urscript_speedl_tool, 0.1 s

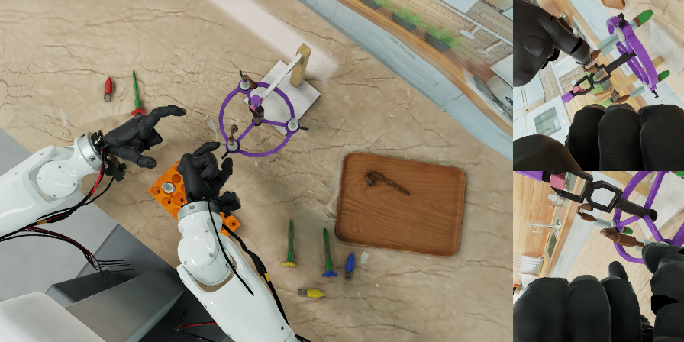R -67 1108 155, 64 54 55, 65 -1 -76, 26, tips -29 -117 187, -10 -154 199, -24 -119 109, -11 -114 98, 0 -120 88. L -163 1088 166, 89 0 -46, 46 10 89, 91, tips -92 97 192, -78 211 189, -32 128 106, -16 126 95, -5 130 83. Camera 1292, 0 99 11, 100 0 0

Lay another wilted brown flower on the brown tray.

speedl(in_tool([0.001, -0.026, 0.007, 0.03, 0.02, -0.04]), a=5) # right
rq_move(180) # right
set_thumb([0.000, 0.000, 0.000]) # right
set_index([0.000, 0.000, 0.000]) # right
set_middle([0.000, 0.000, 0.000]) # right
set_ring([0.000, 0.000, 0.000]) # right
set_little([0.000, 0.000, 0.000]) # right
speedl(in_tool([0.000, 0.000, 0.000, 0.00, 0.00, 0.00]), a=5) # left
rq_move(0) # left
set_thumb([0.000, 0.000, 0.000]) # left
set_index([0.000, 0.000, 0.000]) # left
set_middle([0.000, 0.000, 0.000]) # left
set_ring([0.000, 0.000, 0.000]) # left
set_little([0.000, 0.000, 0.000]) # left
